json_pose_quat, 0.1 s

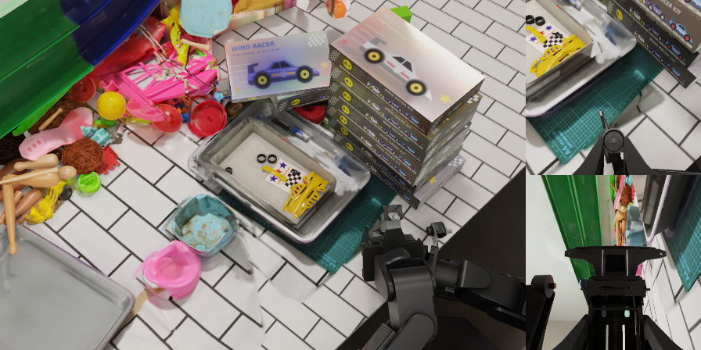R 302 -7 85, 87 50 0, 0 -1 -100, 35. L 323 -7 143, 63 -45 -63, -58 -82 0, 13. Camera 122 459 1151, 38 -34 -86, -67 -74 0
{"right": {"position": [0.302, -0.007, 0.085], "rotation": [0.610, -0.614, 0.354, -0.355], "gripper": 0.035}, "left": {"position": [0.323, -0.007, 0.143], "rotation": [0.133, 0.860, -0.273, 0.411], "gripper": 0.013}}

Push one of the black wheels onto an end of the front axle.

{"right": {"rotation": [0.610, -0.613, 0.354, -0.356], "gripper": 0.000}, "left": {"position": [0.322, -0.007, 0.134], "rotation": [0.130, 0.862, -0.273, 0.408], "gripper": 0.000}}
